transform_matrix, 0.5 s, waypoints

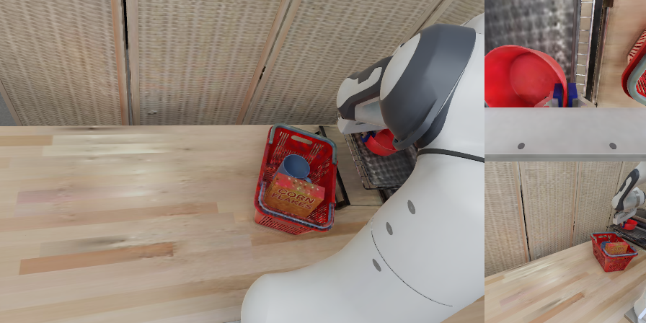R 451 -357 183, 0 -22 -97, 0 97 -22, 5. Camera -16 245 806, 51 -29 -81, -17 -96 24
matrix: -1.000 0.000 -0.001 0.451 0.001 0.975 -0.223 -0.357 0.001 -0.223 -0.975 0.183; gripper: 0.005

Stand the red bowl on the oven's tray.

matrix: -1.000 0.000 0.002 0.451 0.000 0.974 -0.225 -0.363 -0.002 -0.225 -0.974 0.173; gripper: 0.000
